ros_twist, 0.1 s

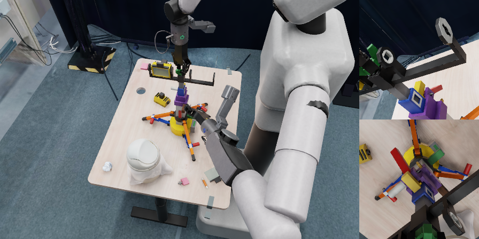R 359 -77 375, -1 1 -100, -72 70 1, 22. L 291 35 298, 48 -78 -41, -80 -20 -56, 40. Camera 214 696 1121, 11 -59 -80, -98 -19 0

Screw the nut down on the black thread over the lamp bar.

right_twist: {linear: {x: 0.003, y: -0.004, z: 0.000}, angular: {x: 0.00, y: -0.01, z: -0.03}}
right_gripper: {position: 0.011}
left_twist: {linear: {x: 0.000, y: 0.000, z: 0.000}, angular: {x: 0.00, y: 0.00, z: 0.00}}
left_gripper: {position: 0.040}
